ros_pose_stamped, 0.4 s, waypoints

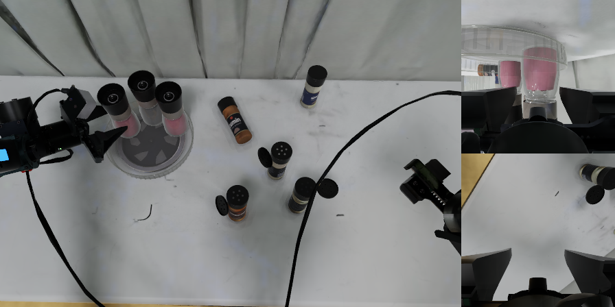R 295 -279 232, 28 -10 -95, 75 65 16, 69. L 539 265 69, 57 -73 -36, 79 62 0, 59. Camera 149 1 719, 44 2 -90, 3 -100 -1
right_pose: {position: {x: 0.2949, y: -0.2787, z: 0.2322}, orientation: {x: 0.420, y: 0.895, z: 0.017, w: 0.150}}
right_gripper: {position: 0.0686}
left_pose: {position: {x: 0.5390, y: 0.2650, z: 0.0688}, orientation: {x: 0.361, y: 0.742, z: -0.247, w: 0.508}}
left_gripper: {position: 0.0587}

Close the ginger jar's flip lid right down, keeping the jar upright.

right_pose: {position: {x: 0.2955, y: -0.2194, z: 0.1534}, orientation: {x: 0.254, y: 0.910, z: 0.011, w: 0.329}}
right_gripper: {position: 0.0690}
left_pose: {position: {x: 0.4290, y: 0.2935, z: 0.1505}, orientation: {x: 0.336, y: 0.778, z: -0.213, w: 0.487}}
left_gripper: {position: 0.0600}
